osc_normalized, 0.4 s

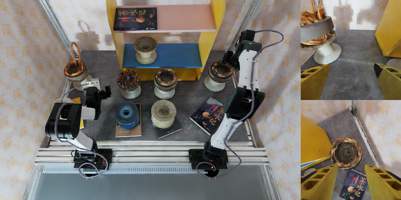R 440 -437 227, 42 -14 -90, -42 -91 -6, 57. L 389 317 88, 91 15 -38, 16 -99 -2, 93. Camera -177 -13 949, 48 1 -87, 0 -100 -1

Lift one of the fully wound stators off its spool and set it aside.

[0.072, -0.068, -0.043, 0.009, 0.055, -0.022, -0.20, 0.000, 0.000, 0.000, 0.000, 0.000, 0.000, -1.00]
